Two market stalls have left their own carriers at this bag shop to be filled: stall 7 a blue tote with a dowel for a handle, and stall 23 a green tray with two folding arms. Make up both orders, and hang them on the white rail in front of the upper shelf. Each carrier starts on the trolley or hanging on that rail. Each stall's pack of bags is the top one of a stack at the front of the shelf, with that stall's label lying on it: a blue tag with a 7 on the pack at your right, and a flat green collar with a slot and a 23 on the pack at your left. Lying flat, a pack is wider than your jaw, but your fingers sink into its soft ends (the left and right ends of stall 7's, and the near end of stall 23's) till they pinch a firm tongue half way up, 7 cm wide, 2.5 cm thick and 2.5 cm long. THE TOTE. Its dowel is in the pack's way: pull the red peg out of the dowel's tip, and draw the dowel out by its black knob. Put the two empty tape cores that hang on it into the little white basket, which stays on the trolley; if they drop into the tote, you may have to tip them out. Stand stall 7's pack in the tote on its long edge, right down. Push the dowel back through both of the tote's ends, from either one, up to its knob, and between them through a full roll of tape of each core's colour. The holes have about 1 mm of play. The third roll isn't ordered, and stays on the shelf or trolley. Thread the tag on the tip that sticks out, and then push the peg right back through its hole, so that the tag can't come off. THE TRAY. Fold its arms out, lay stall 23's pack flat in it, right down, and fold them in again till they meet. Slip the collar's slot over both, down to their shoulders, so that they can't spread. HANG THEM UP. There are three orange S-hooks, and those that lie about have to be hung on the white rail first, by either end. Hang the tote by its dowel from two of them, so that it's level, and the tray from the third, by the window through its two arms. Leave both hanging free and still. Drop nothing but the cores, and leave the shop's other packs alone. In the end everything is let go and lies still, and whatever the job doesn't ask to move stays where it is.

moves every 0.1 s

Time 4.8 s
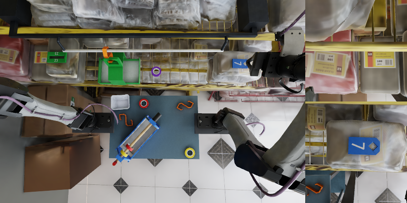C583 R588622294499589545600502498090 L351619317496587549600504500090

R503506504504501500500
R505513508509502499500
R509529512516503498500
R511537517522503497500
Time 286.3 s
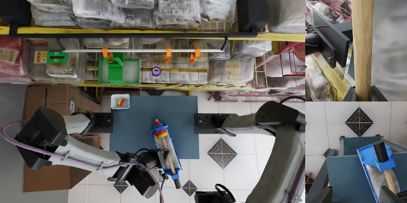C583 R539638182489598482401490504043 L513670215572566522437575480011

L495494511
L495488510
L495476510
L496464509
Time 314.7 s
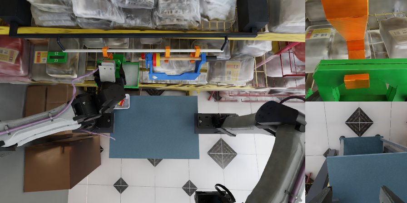C583 R539638182489598482401490503043 L457649304503531595600505495064

L495482490504495494490
L494483489505495494490
L493485488505495495490
L493486488505495495490
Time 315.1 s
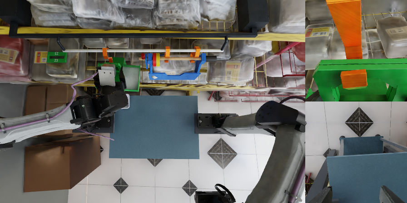C583 R539638182489598482401490503043 L458647300504532595600504494064

L492486489505494495490
L492486490505494495490
L492487493505494496490
L492488494505494497490
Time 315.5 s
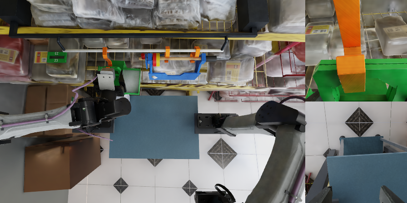C583 R539638182489598482401490503043 L458647296504532595600502495064

L492489498505495497490
L492488500506495497490
L493489501505496498490
L494489502505496498490
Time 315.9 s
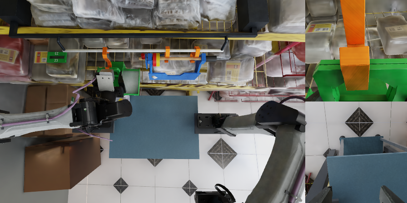C583 R539638182489598482401490503043 L457647295503532595600502496064

L495488502506497498490
L496488502506497498490
L496488502506497498490
L497491502504498498490
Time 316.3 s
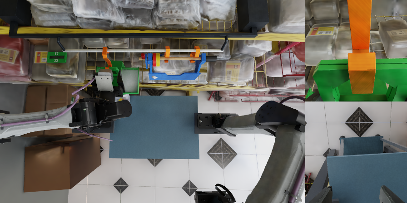C583 R539638182489598482401490503043 L456645296501529596600501498064

L498493501503498498490
L500496500
hold
hold
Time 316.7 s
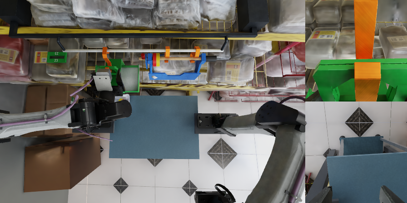C583 R539638182489598482401490503043 L456643296501527596600499500064

L500503500
L499503500
L499502500
L500502500
L500502500
L500502500
L500502500
hold
L500503501
L500504502
L501505503
